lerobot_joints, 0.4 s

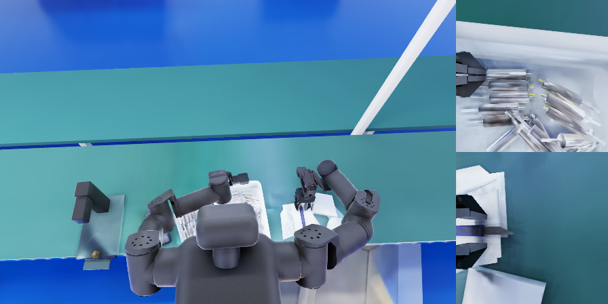R joints -47 -55 63 -69 -130 77 -55, 321 -368 24, -26 1 -97, 0 -100 -1, 32. L joints -46 12 -76 -87 -21 77 -64, 404 8 17, 1 -7 -100, -99 -16 0, 3. Camera -119 -12 1290, 52 0 -85, -4 -100 -2
{"right_j1.pos": -46.8, "right_j2.pos": -54.9, "right_j3.pos": 63.4, "right_j4.pos": -69.1, "right_j5.pos": -130.4, "right_j6.pos": 76.8, "right_j7.pos": -55.4, "right_grip.pos": 30, "left_j1.pos": -46.3, "left_j2.pos": 12.1, "left_j3.pos": -76.4, "left_j4.pos": -86.8, "left_j5.pos": -20.9, "left_j6.pos": 77.5, "left_j7.pos": -64.3, "left_grip.pos": 3}

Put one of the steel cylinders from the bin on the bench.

{"right_j1.pos": -44.2, "right_j2.pos": -62.0, "right_j3.pos": 60.8, "right_j4.pos": -81.4, "right_j5.pos": -132.3, "right_j6.pos": 70.9, "right_j7.pos": -56.8, "right_grip.pos": 32, "left_j1.pos": -52.9, "left_j2.pos": 18.1, "left_j3.pos": -83.1, "left_j4.pos": -102.8, "left_j5.pos": -25.5, "left_j6.pos": 83.9, "left_j7.pos": -67.6, "left_grip.pos": 0}
